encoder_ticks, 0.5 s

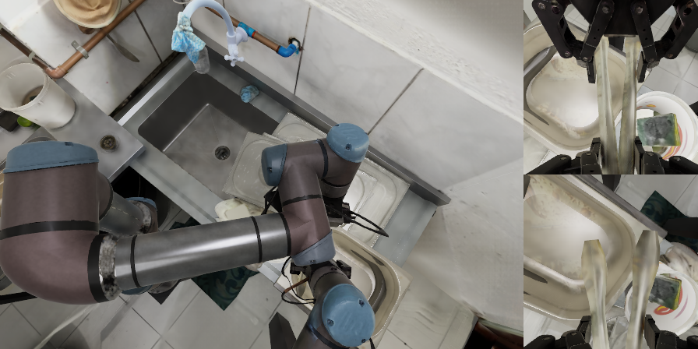R joints 98 -117 127 -114 -83 -23, 329 -77 253, 23 15 -96, -54 84 0, 58. L joints 49 -82 93 -94 -112 -72, 409 -26 263, -31 -20 -93, -54 84 0, 36. Camera 251 37 998, 23 18 -96, 61 -79 0
3165,715,3490,755,1099,1784,58,2601,1113,3104,977,779,1224,36

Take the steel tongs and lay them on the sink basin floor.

3165,715,3490,755,1100,1784,81,2601,1113,3104,977,779,1224,0
